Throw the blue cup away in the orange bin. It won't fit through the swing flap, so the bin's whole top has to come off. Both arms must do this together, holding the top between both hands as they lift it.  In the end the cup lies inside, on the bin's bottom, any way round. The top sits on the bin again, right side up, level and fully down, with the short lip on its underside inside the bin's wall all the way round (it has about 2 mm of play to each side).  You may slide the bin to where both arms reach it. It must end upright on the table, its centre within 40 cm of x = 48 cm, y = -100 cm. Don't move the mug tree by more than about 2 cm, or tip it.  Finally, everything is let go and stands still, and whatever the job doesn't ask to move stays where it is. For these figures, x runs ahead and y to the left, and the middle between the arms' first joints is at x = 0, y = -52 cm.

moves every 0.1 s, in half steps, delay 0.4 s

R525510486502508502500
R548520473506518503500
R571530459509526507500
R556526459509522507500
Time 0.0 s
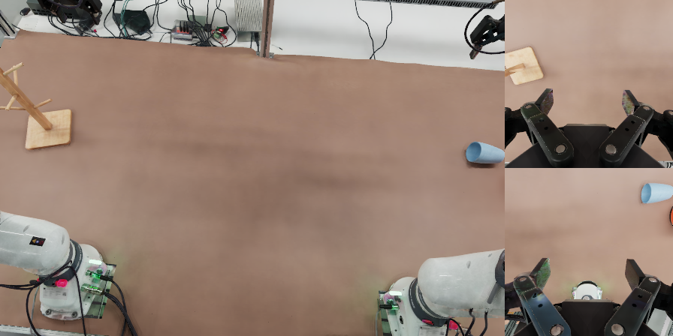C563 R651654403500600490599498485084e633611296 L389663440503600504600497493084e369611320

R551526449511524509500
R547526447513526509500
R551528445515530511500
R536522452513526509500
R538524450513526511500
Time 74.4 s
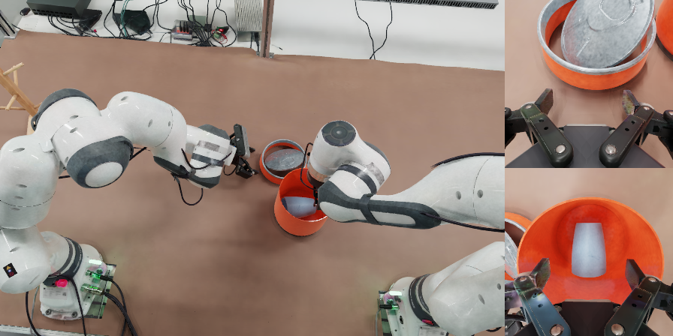C563 R552733349502600502514502401084e624608275 L511776394570570511516500401084e420641338

R508508582492496521500
R500514588494496521500
R493518595494496523500
R494518611494496527500
R495518599496496522500
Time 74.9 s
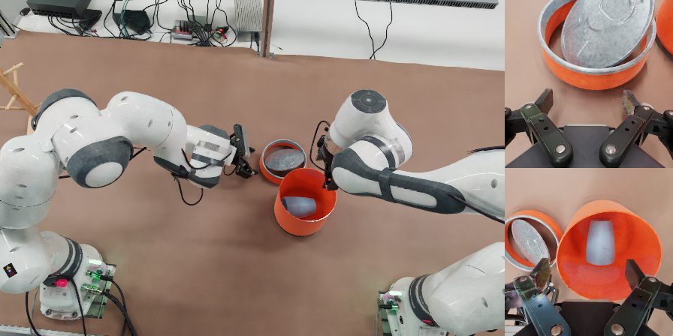C563 R558723360490600499514501401084e629608272 L511776394570570511516500401084e420641338

R502520606496496522500
R502520608496496522500
R505520620496496526500
R502518604498498520500
R504532604498498522500
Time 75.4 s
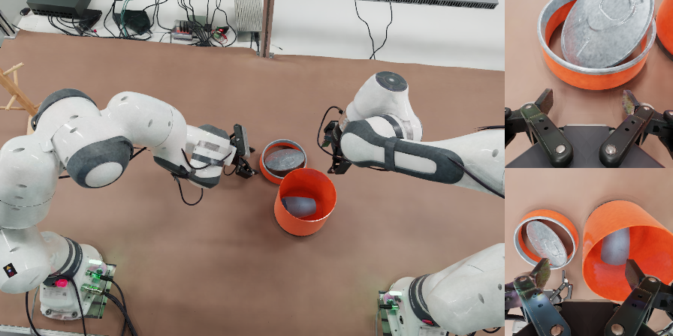C563 R561724371479598496514499401084e627608279 L511776394570570511516500401084e420641338

R502542604496498526500
R504552610497496532500
R505546596498496524500
R502566584496498522500
R491580571496498524500
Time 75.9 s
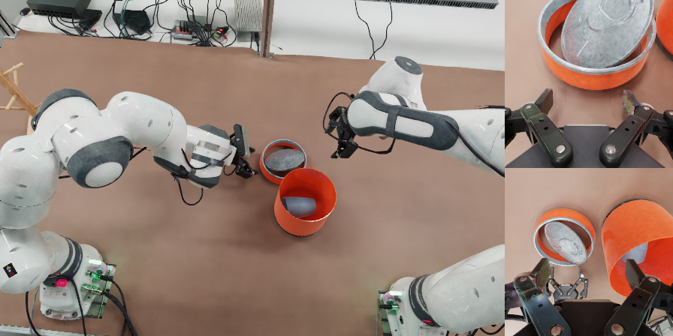C563 R564725385466594494515499401084e624609288 L511776394570570511516500401084e420641338

R486596568497498528500
R491582559498498522500
R493590553498498522500
R486594543500498522500
R481602538500498526500
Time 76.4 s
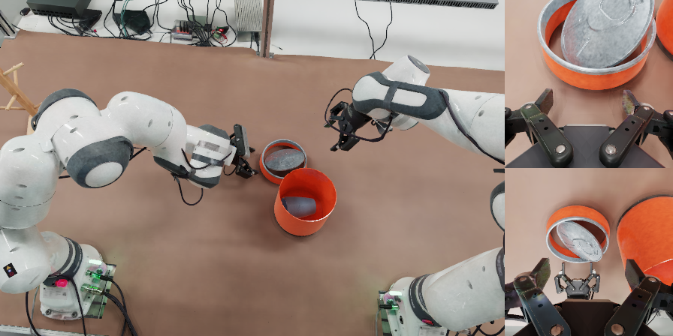C563 R565734394452588492515499401084e620613300 L511776394570570511516500401084e420641338

R485586534500498520500
R485592534500500522500
R481596534500500524500
R481604534500500526500
R485592534500500522500
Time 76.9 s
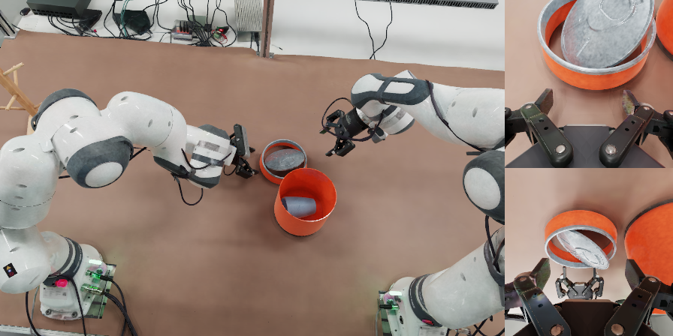C563 R564748396443582489516498401084e617618312 L511776394570570511516500401084e420641338

R485588534502502518500
R481578534501502516500
R479570532503502516500
R481560530503502514500
R483554530503502512500
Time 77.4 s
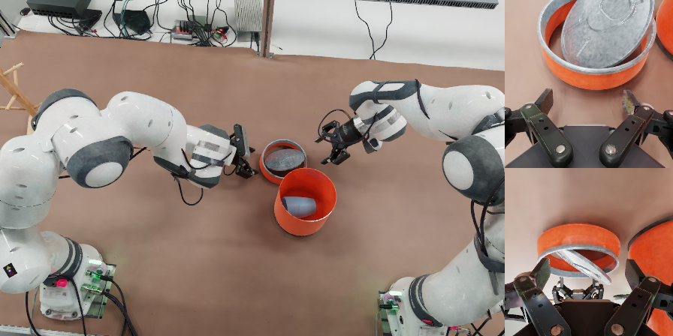C563 R562761396435575487517497401084e614625322 L511776394570570511516500401084e420641338

R485550530503504510500
R487546529505504510500
R486544527505504510500
R488546527505504508500
R488546527505504508500
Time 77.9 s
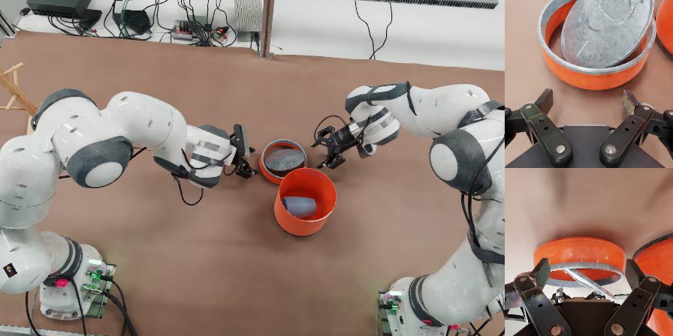C563 R560768396433573486517497402084e613630328 L511776394570570511516500401084e420641338

R488548527505504506500
R493544529507504505500
R495540529507504505500
R497536530507504505500
R499532530507506505500
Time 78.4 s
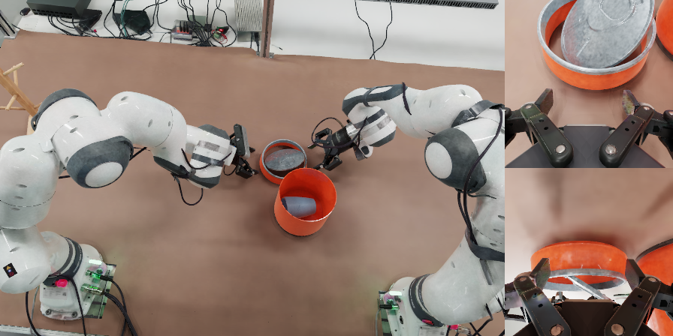C563 R558771396432572485518497402084e612632330 L511776394570570511516500401084e420641338

R499532528507506505500
R499532528507506505500
R502532522504504504500
R501526516
R501516510
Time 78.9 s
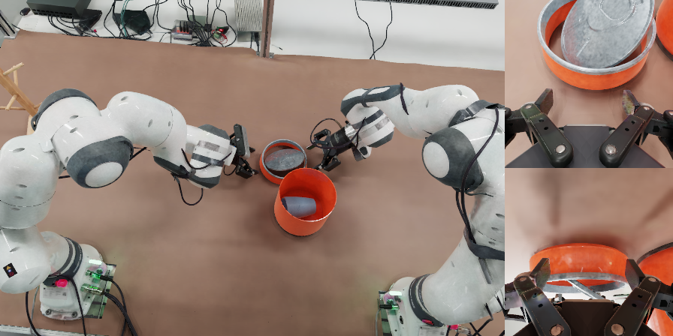C563 R557772396431571486517497402084e612633331 L511776394570570511516500401084e420641338

R498504504
R496496500
R498490496
R500492496
R501492494
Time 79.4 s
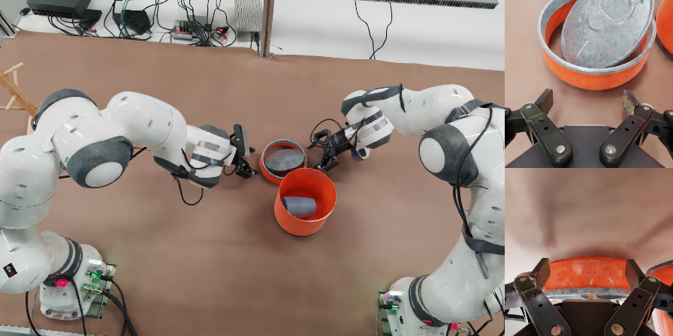C563 R558777400430570488516499401084e613636334 L511776394570570511516500401084e420641338

R501492494
R501492494
R501492494
R503494494
R503496492
R503498492
R503500492
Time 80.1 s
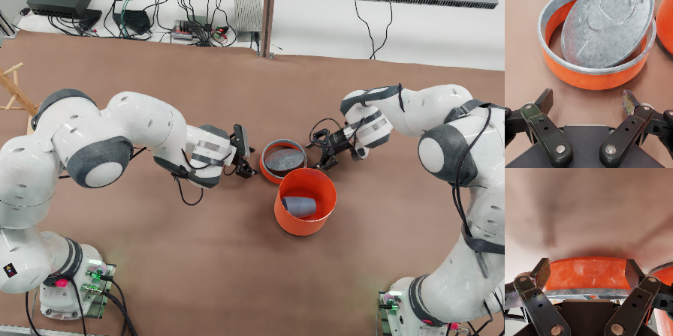C563 R557777400430570489516500401084e613637335 L511776394570570511516500401084e420641338

R501500494
hold
hold
hold
hold
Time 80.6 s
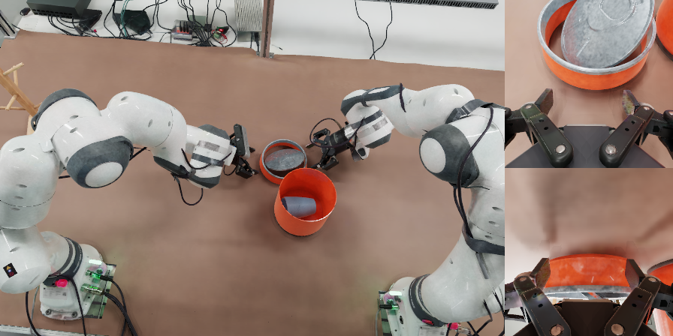C563 R557776399430570489516500401084e613636334 L511776394570570511516500401084e420641338

hold
hold
hold
hold
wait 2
R492500501 L512500497
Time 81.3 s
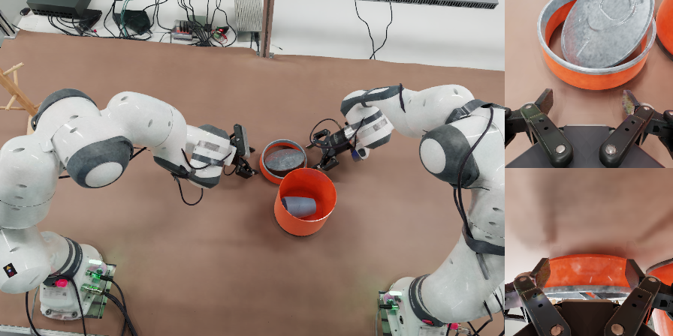C563 R557776399430571489516500401084e613636334 L511776394570570511516500401084e420641338

R486500499 L524500494
R486500499 L524500494
R484500501 L528500495
R484500501 L530502499
R484500503 L530506499
R486500503 L526508502
R486500503 L524512502
R486500503 L523514506
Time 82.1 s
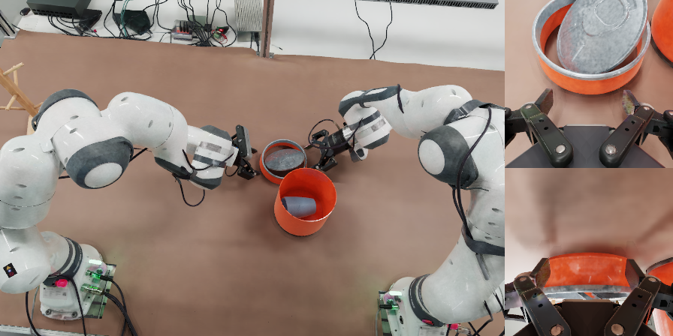C563 R555776398430571488516499401084e612636333 L514775392570570511515500401084e421641338

R484500503 L523516506
R484500503 L525516508
R482500504 L525518508
R482500504 L525518508
R484500505 L523518506
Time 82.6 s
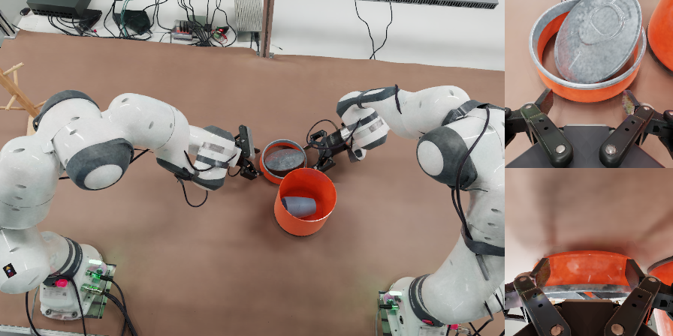C563 R554776398430571488516499401084e611636333 L516774392571570511515501401084e421642337

R486500505 L518518504
R489498507 L516518504
R489498507 L514516503
R491498507 L512516503
R491500507 L512516503
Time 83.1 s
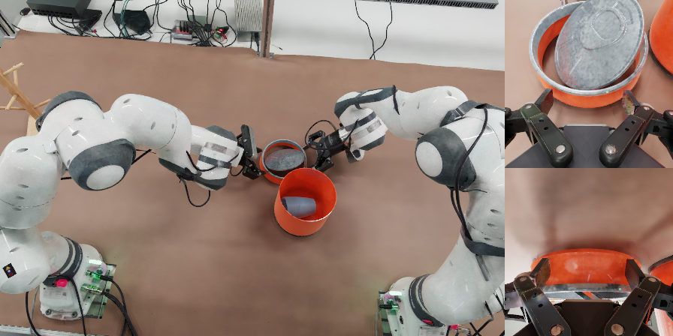C563 R552776397431571488516499401084e610636333 L518774393571570511515501401084e422642337

R491500507 L512516503
R493500507 L508512503
R494500505 L506508503
R496502500 L504504504
R496502500 L502502504
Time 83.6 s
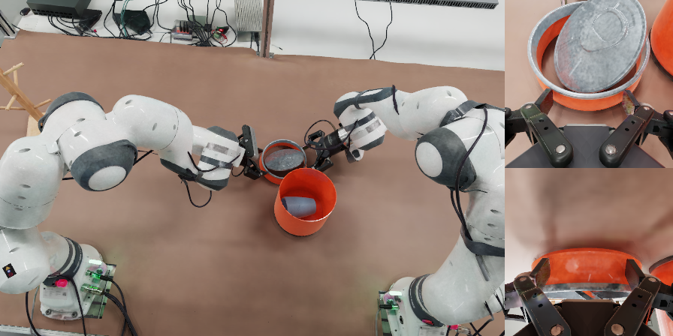C563 R552776398431571489516499401084e610636333 L519775392570570512516500401084e423643337

R494502499 L502502502
R494502499
R494504499
R494504499
R494504499
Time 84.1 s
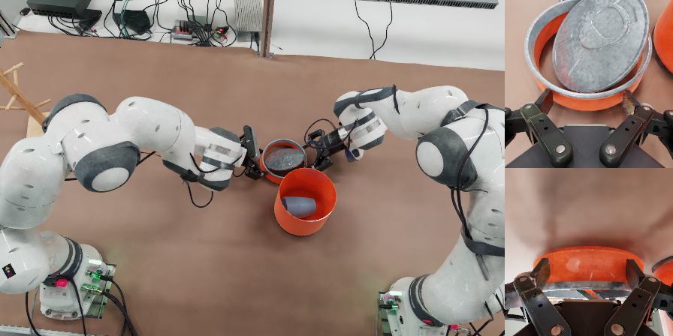C563 R552776399430571489515500401084e611636333 L519776393570571512517500401084e424644337

R494504499
R494504499
R494484501 L502482502
R492466503 L503464506
R492430503 L503428506
R494396503 L505392506
R498366498 L506358501
R499348492 L508334495499500492500
R498344482 L507324485499502490500
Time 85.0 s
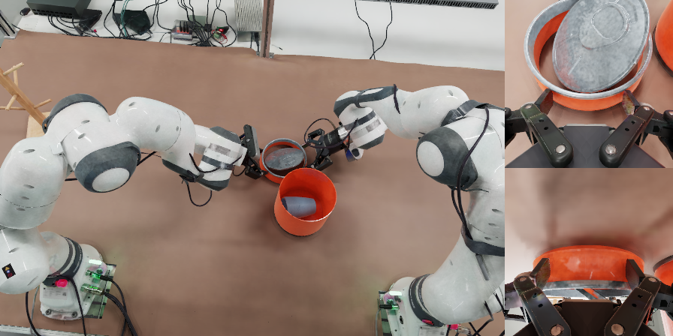C563 R551774400430571490515500401084e611634332 L518776394568572511516500401084e423643337

R497384470 L506362475497504490500
R495390466 L503366472497504490500
R495392466494498499500 L503368470495504492500
R497380470494498499500 L506356473495504492500
R497368470 L506344475497504492500
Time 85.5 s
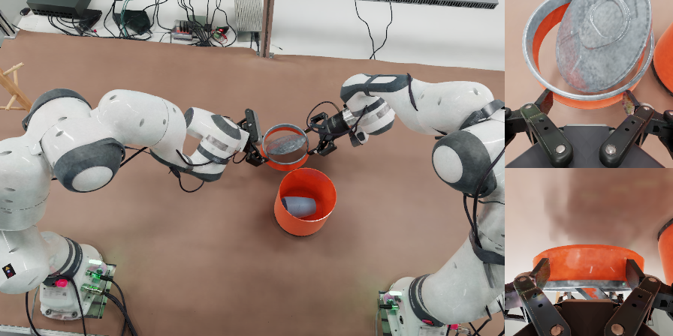C563 R551753405430570491515502401084e614627324 L519756399567573514518502402084e417635333

R495360470 L504336474497504492500
R497366448 L506342453497504492500
R499374428 L510352433497504492500
R507410401 L515388404497504492500
R513440380 L521418386497506494500
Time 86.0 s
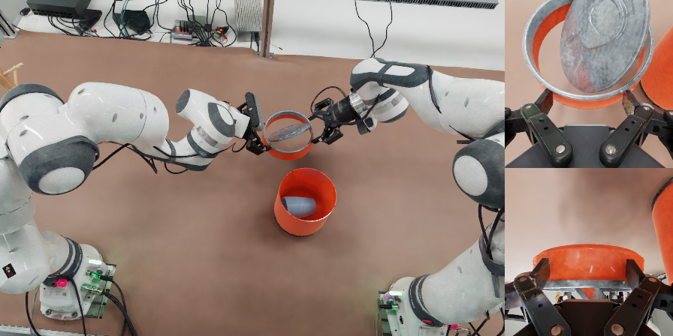C563 R552734405430570490515502401084e618619314 L519737400567573514518502402084e410626328

R511466384 L520446392497506494500
R513480382 L522464387498506496500
R513486380 L524470387500506496500
R510488393 L521472400500506496500
R512488388 L520470396500506496500
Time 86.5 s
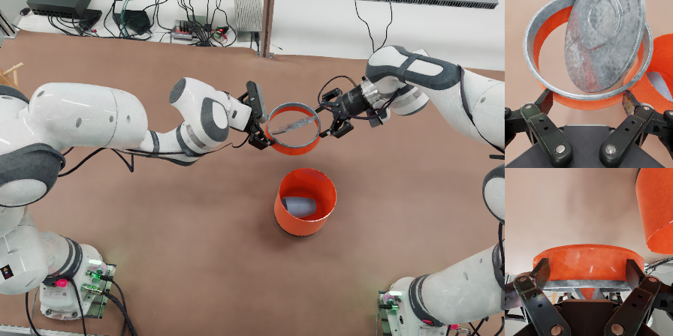C563 R554719395429570489516501401084e622613301 L522721389569572514519501402084e403619320

R511486386 L522468391499504494500
R508486395 L519466400499504494500
R508484391 L518466396499504494500
R509484387 L520466392499504494500
R506486397 L517466402499502492500
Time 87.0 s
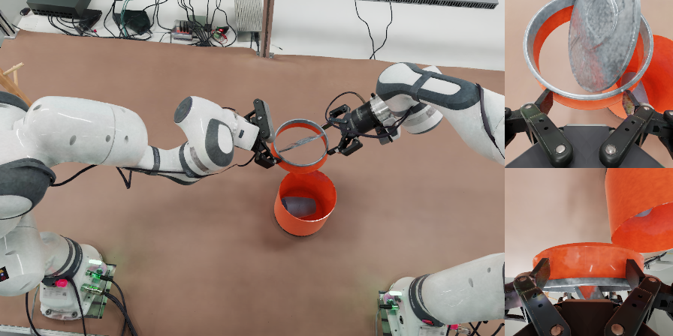C563 R558719380430570487516498401084e626609288 L526722374568573513517501402084e402618316

R508486393 L519468398499502492500
R508488393 L519468398499504494500
R507490403 L518468410499504494500
R503506421 L513484428499504494500
R499518442 L509498447499504494500
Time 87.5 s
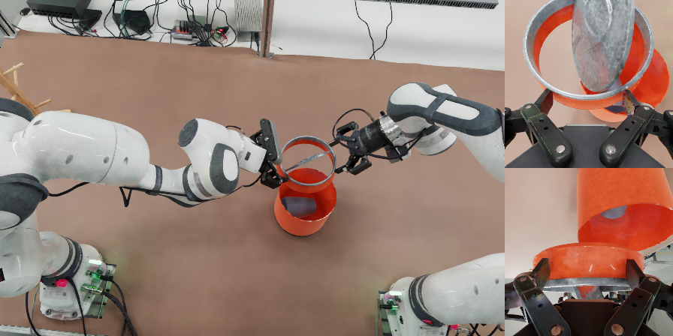C563 R562719365430570487516497401084e630608274 L530722359568572513518501402084e403618311

R496526458 L507510465499506494500
R495524472 L506512481502506496500
R499522484506502503500 L507516491
R499520490506502503500 L508514495
R497520492504502504500 L504512496
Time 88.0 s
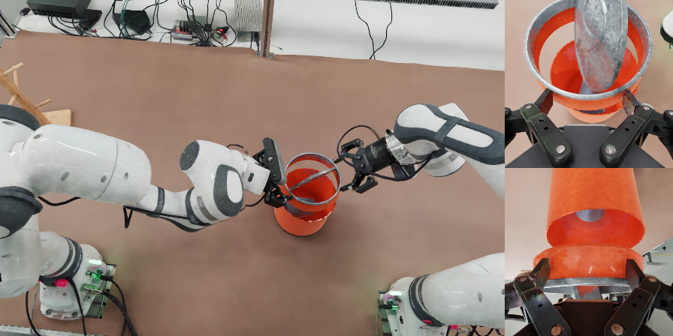C563 R564722353431571486517497402084e633609264 L531723346569572512518499402084e404618309

R495520492 L502510498
R495522494 L502510498
R495524494 L500508498
R497522494 L502504498
R497516494
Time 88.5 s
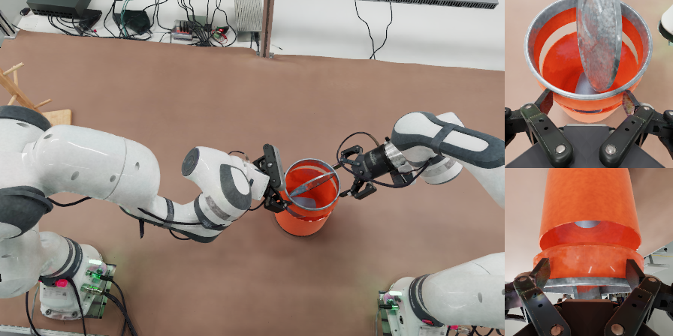C563 R564725351431571487516498401084e633609265 L532728346569572511517499401084e407620309

R497512494 L502492496
R497506494 L502490496
R497504494 L502488496
R497504494 L502486498
R497504494 L500488496
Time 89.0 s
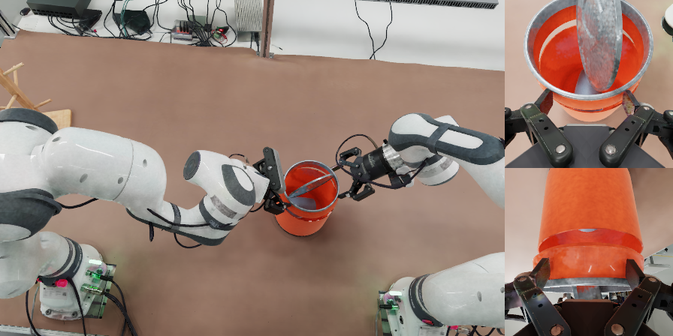C563 R564728351431571487516498401084e632608267 L532731346568572512517500402084e409621309

R495502492 L500488496
R495500492 L499488494
R495496494 L500488496
R495494494 L500490496
R496492496 L498494496
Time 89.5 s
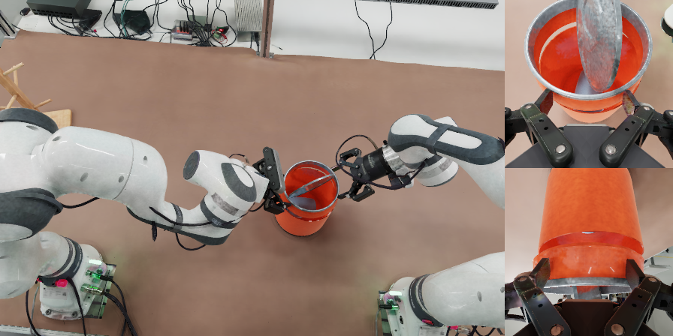C563 R565729351430571488515499401084e632608267 L532731346569571512517500401084e410621309

R494492497 L498498496
R494492497 L498500496
R494492497 L498500496
R494492497 L498500496
R494492497 L498500496
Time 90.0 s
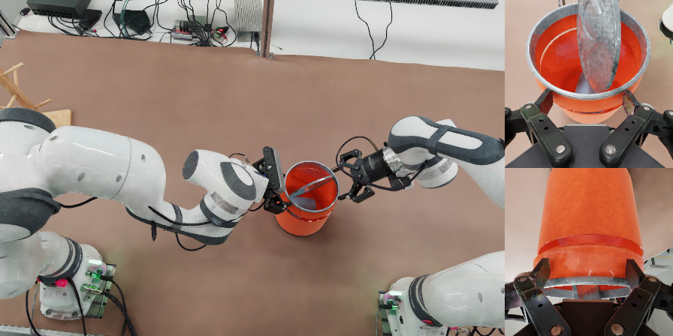C563 R565730351430571489515499401084e633608267 L532729346570571512516500401084e409621309

R494492497 L498500496
R494492497 L498500496
R494492497 L498500496
R494492497 L498500496
R494492497 L498500496
R493498495 L496502496
R493506495 L495506494
R493512493 L495508494
R493516493 L495508492
R495520494 L495510492
R495522494 L495512494
R496518498 L496510496
R498512500 L496508498
R502506502 L500508500
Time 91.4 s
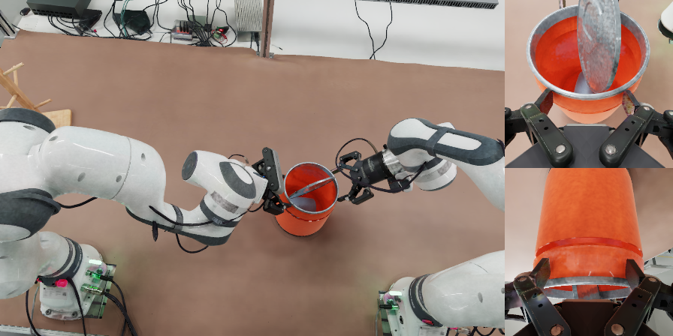C563 R564731350430570489515500401084e633608268 L532730345570570511516500401084e409621309

R506504503 L506508501
R512504503 L510508503
R516504504 L514508503
R520504504 L518508502
R522504504 L520512504
